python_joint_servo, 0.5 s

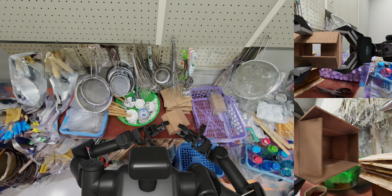R joints 37 -57 -10 -120 -134 35 18, 328 -188 210, 56 83 2, -3 5 -100, 92. L joints -29 39 -69 -123 -54 8 -9, 343 -124 214, 43 -90 -7, -3 6 -100, 64. Camera 7 10 1172, 49 0 -87, 2 -100 1
right.servo_j([0.642, -0.998, -0.176, -2.090, -2.332, 0.619, 0.312])
right.gripper.move(0.092)
left.servo_j([-0.510, 0.684, -1.203, -2.154, -0.939, 0.134, -0.149])
left.gripper.move(0.064)

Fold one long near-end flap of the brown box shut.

right.gripper.move(0.084)
left.servo_j([-0.512, 0.678, -1.205, -2.149, -0.939, 0.134, -0.150])
left.gripper.move(0.036)
